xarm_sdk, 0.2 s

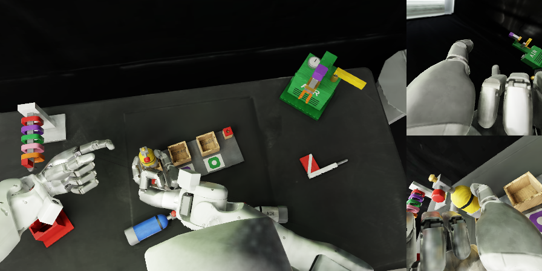R 458 119 102, 98 19 -1, 19 -98 2, 37, tips -54 -72 200, -52 -119 200, -27 -76 100, -7 -79 93, 14 -82 85. L 430 202 256, -12 -87 48, 47 -47 -75, 57, tips -52 63 198, -51 130 199, -26 77 98, -6 78 94, 16 80 88. Camera 170 25 1028, 32 -6 -94, -18 -98 0
right.set_servo_cartesian([458.3, 118.6, 102.3, 119.9, -88.9, 71.2])
right.set_gripper_position(329)
right.move_thumb(-54.2, -71.8, 200.2)
right.move_index(-51.6, -118.8, 199.9)
right.move_middle(-27.4, -76.1, 99.8)
right.move_ring(-7.0, -78.7, 92.6)
right.move_little(13.9, -82.0, 84.6)
left.set_servo_cartesian([430.1, 202.1, 256.4, -57.5, 27.5, -171.2])
left.set_gripper_position(500)
left.move_thumb(-51.8, 62.6, 198.1)
left.move_index(-51.0, 130.1, 198.6)
left.move_middle(-25.8, 77.2, 98.5)
left.move_ring(-5.5, 78.3, 94.0)
left.move_little(15.9, 80.4, 88.2)

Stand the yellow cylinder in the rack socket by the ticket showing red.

right.set_servo_cartesian([458.1, 119.0, 103.1, 121.8, -88.8, 69.3])
right.set_gripper_position(0)
right.move_thumb(-54.3, -71.7, 200.2)
right.move_index(-51.6, -118.7, 199.9)
left.set_servo_cartesian([430.1, 202.3, 256.6, -57.6, 27.5, -171.2])
left.set_gripper_position(514)
left.move_thumb(-51.7, 63.0, 198.1)
